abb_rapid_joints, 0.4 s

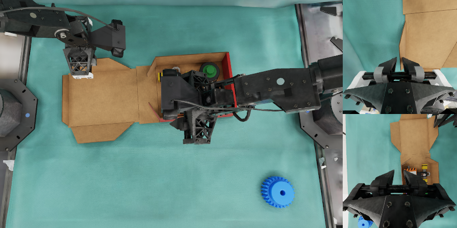R joints 4 5 24 -3 29 6, -26 -11 139, -1 53 -85, 100 1 -1, 30. L joints 28 0 42 9 45 20, 160 222 57, 12 1 -99, -99 -4 -12, 17. Camera -140 10 680, 21 -2 -98, -1 -100 2
T_ROB_R: MoveAbsJ [4.0,4.6,23.9,-3.0,29.4,6.0], vmax, fine, tool0;
T_ROB_R: g_MoveTo 30.4;
T_ROB_L: MoveAbsJ [28.2,-0.5,42.4,9.0,45.1,20.3], vmax, fine, tool0;
T_ROB_L: g_MoveTo 17.4;

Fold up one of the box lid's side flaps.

T_ROB_R: g_MoveTo 30.1;
T_ROB_L: MoveAbsJ [32.0,1.5,40.3,0.2,47.7,29.0], vmax, fine, tool0;
T_ROB_L: g_MoveTo 17.7;
